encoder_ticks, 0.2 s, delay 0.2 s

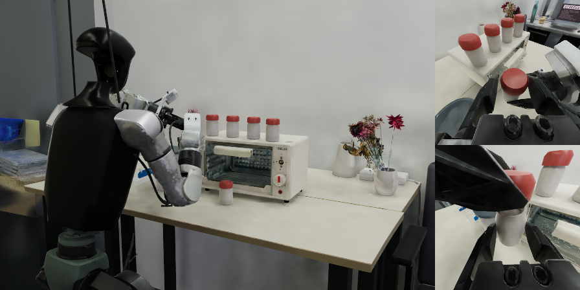R joints -35 -20 -6 -39 35 69 13, 323 -42 167, 74 63 -23, 64 -77 -2, 41. L joints -73 20 -1 -18 -73 92 22, 323 -40 228, 55 -72 -42, -80 -61 1, 42. Camera -730 -816 412, 83 53 -18, 54 -84 0
1655,1821,1984,1604,2442,2828,2195,41,1212,2277,2033,1840,1212,3090,2296,42

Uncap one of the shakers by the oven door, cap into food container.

1795,1782,2078,1604,2388,2648,2305,30,1290,2487,1976,1877,1338,2901,2045,30
